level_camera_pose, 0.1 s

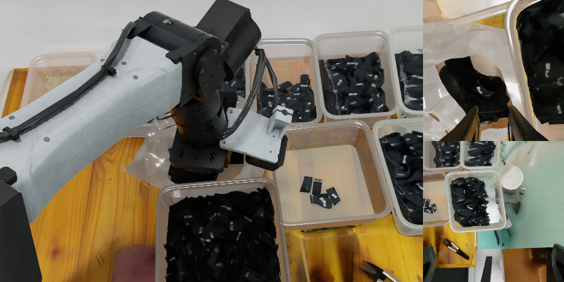R 318 404 262, 0 89 46, 100 1 -2, 98. L -43 598 348, 8 99 11, -21 13 -97, 26. Camera 703, -7 85 53, 100 8 0
R579601316500589546600501498098 L489650337508599511479513403026

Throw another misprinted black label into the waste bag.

L483649344510598519477520405021
